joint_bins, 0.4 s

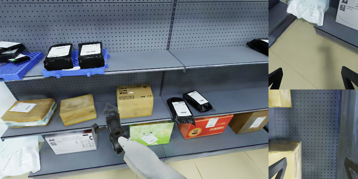R joints 1 -7 10 106 92 -32 16, 640 -248 -186, 94 -35 -1, 1 0 100, 89. L joints -6 8 0 -97 0 39 -1, 596 282 -411, 78 8 -62, -1 -99 -14, 90. Torso joints -379. Base. Head -44 37. Camera 176 7 339, 58 -55 -60, -69 -72 0

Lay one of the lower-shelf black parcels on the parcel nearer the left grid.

128 128 128 128 128 128 128 255 128 128 128 128 128 128 128 254 106 128 128 128 128 128
